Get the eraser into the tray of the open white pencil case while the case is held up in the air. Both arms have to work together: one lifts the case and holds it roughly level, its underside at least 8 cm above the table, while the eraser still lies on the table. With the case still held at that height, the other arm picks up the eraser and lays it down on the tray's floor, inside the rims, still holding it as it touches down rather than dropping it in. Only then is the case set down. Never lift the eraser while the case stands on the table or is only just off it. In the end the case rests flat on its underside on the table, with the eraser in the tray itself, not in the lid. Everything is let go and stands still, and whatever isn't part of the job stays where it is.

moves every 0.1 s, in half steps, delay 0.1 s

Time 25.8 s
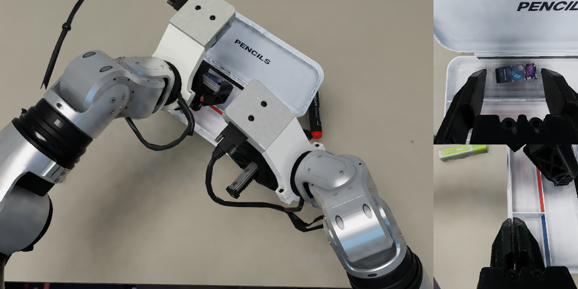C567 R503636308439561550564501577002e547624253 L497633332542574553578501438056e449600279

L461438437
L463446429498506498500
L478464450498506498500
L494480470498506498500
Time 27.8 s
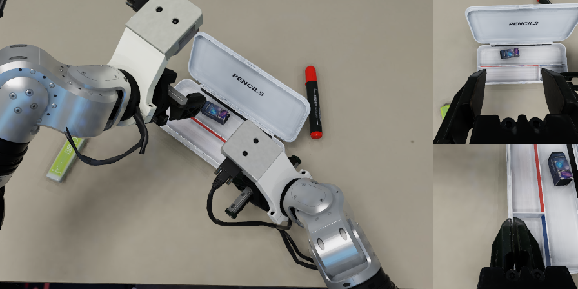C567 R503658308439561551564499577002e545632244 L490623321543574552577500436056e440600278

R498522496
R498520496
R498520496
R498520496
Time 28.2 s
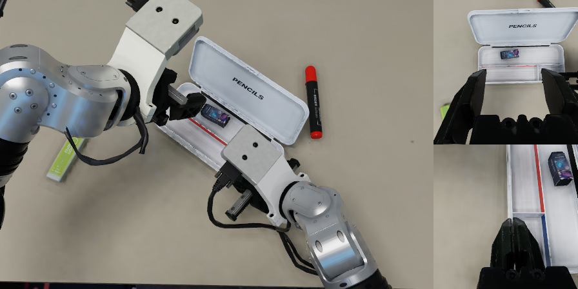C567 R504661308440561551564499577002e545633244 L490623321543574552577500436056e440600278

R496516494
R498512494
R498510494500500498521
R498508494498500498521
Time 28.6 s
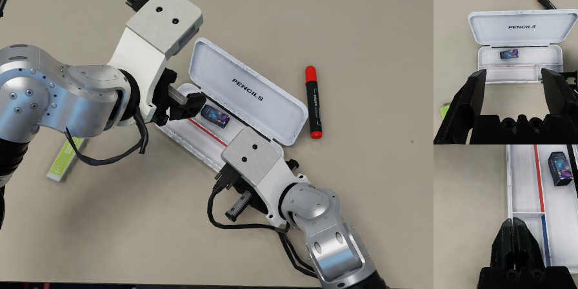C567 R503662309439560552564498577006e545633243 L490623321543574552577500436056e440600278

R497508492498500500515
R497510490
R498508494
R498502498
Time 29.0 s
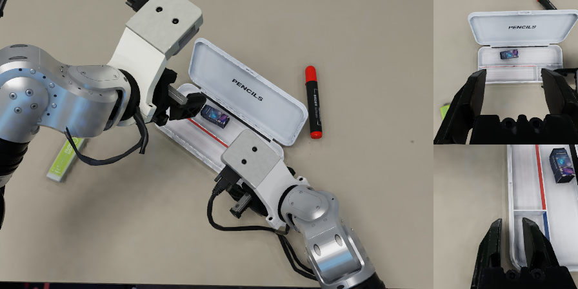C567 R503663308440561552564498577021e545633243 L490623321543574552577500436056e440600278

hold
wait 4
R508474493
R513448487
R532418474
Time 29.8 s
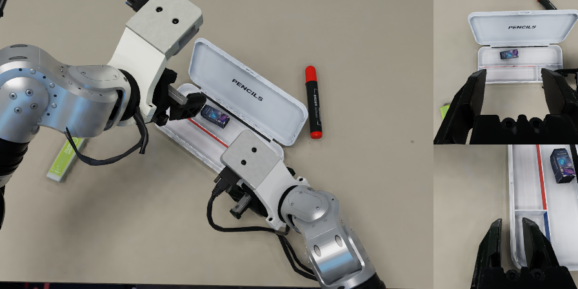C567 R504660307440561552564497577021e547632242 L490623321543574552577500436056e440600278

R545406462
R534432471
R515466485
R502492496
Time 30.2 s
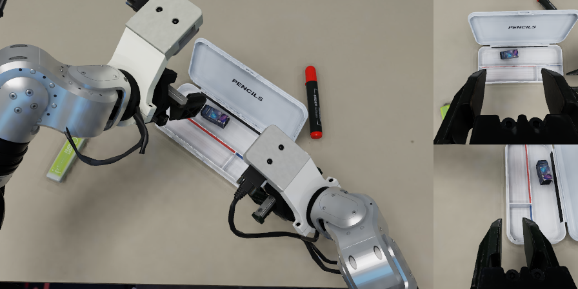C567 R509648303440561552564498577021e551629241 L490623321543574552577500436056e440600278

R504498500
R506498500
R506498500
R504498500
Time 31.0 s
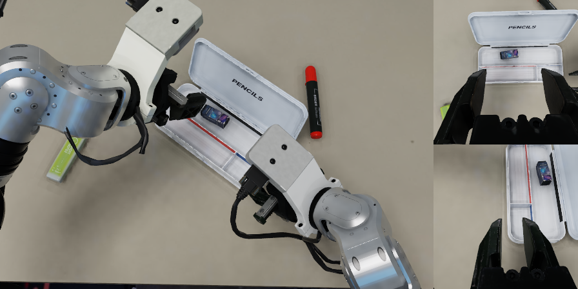C567 R510648302440561552564498577021e551628241 L490623321543574552577500436056e440600278

hold
hold
hold
hold
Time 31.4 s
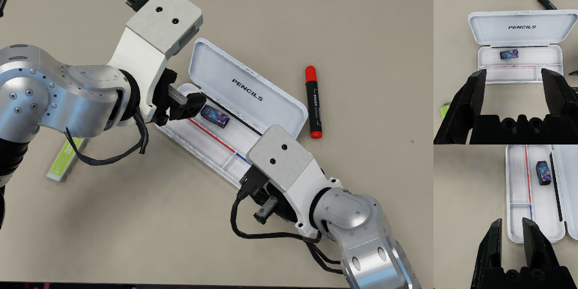C567 R510648302440561552564498577021e552628241 L490623321543574552577500436056e440600278

hold
hold
hold
hold
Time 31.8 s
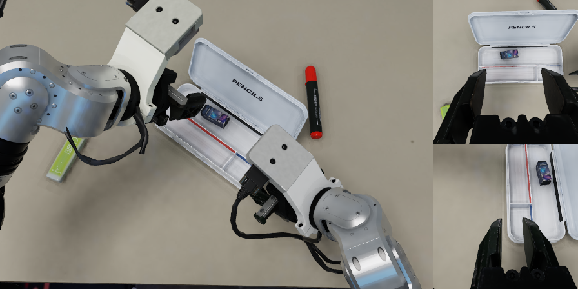C567 R510648302440561552564498577021e552628240 L490623321543574552577500436056e440600278

hold
hold
hold
hold
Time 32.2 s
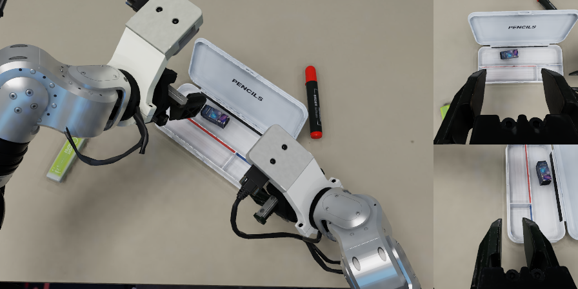C567 R510648302440561552564498577021e552628240 L490623321543574552577500436056e440600278

done
